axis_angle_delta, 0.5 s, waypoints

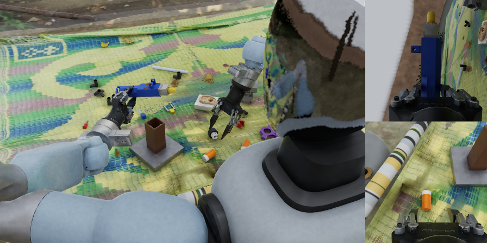R 525 -111 84, -17 49 -86, 91 41 5, 54. L 650 135 226, 83 -56 -3, -13 -14 -98, 36. Camera -243 272 883, 71 -24 -66, -32 -95 0

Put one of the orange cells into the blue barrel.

right position: -1.1 -0.1 -2.8; rotation: -0.68 0.73 -0.11 2.9; gripper: 5.5
left position: 0.0 0.0 0.0; gripper: 0.0
